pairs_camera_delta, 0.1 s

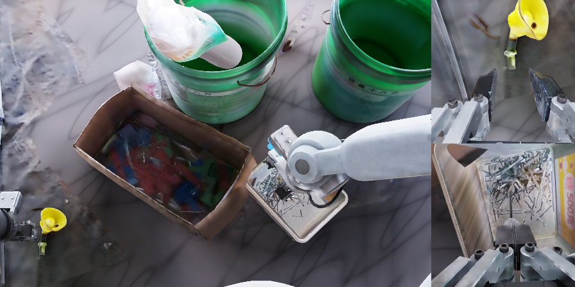R 163 112 1089, -2 30 95, 82 -54 18, 1. L -421 211 1073, 0 31 95, 100 -3 1, 33. Camera 1188, 0 -32 -95

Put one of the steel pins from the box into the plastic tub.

R: position x=+15 y=+17 z=+30 rotation rx=-1.1 ry=+0.5 rz=+0.0 grip=-1 | L: position x=+0 y=+0 z=+0 grip=-1
